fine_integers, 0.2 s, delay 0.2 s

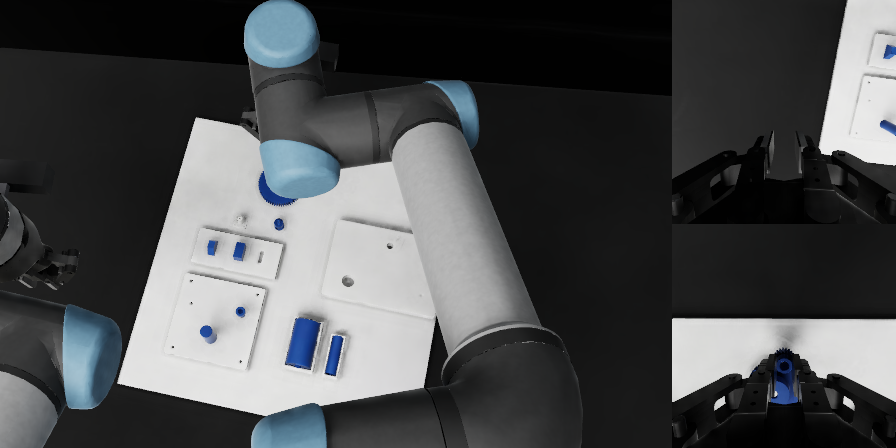R 698 49 52, 0 0 -100, -13 -99 0, 14. L 470 311 165, 0 0 -100, 0 -100 0, 21. Camera 248 -43 1069, 32 2 -95, 8 -100 0
69763,4889,5229,-31299,2076,43,1375,46974,31066,16466,31408,-43,55,2065

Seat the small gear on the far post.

69858,4975,3813,-31298,2095,38,0,46977,31070,16458,31408,-43,51,2061
